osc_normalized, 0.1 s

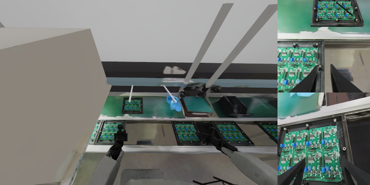R 407 -519 57, 71 17 -68, -1 -97 -26, 66. L 419 189 104, 81 0 -58, 0 -100 0, 25. Base. Camera 159 58 827, 72 -1 -70, 0 -100 1

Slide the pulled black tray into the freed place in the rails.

[-0.016, -0.076, -0.011, -0.010, 0.006, -0.008, -0.54, 0.000, 0.000, 0.000, 0.000, 0.000, 0.000, 0.41, 0.000, 0.000, 0.000]
